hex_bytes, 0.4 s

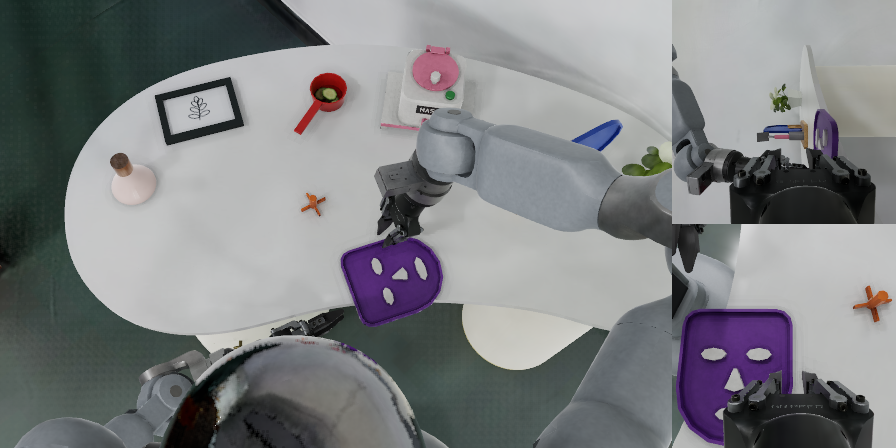R 83 1125 445, -28 96 -10, -32 0 95, 24. L 3 1078 289, 89 0 46, 0 100 0, 31. Camera 1143, 0 92 39, 100 0 0

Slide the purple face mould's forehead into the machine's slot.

7FE8057F9800800800FFF800800800800800800AE9
